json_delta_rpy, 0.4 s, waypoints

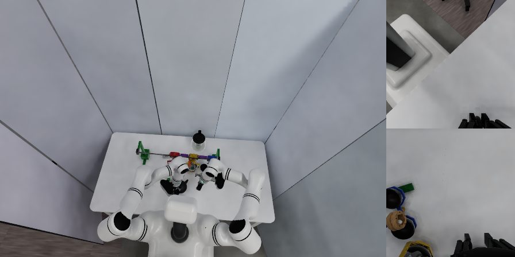R 311 -82 113, 5 17 -98, -96 28 0, 26. L 269 84 54, -18 19 -97, 72 70 0, 8. Camera -103 -35 1409, 54 1 -84, 6 -100 3

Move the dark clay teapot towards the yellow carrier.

{"right": {"position": {"x": 0.0, "y": 0.1, "z": 0.0}}, "left": {"position": {"x": -0.4, "y": 0.8, "z": -11.8}, "rotation": {"roll": 0.4, "pitch": 0.5, "yaw": 0.0}, "grip": 0.00}}
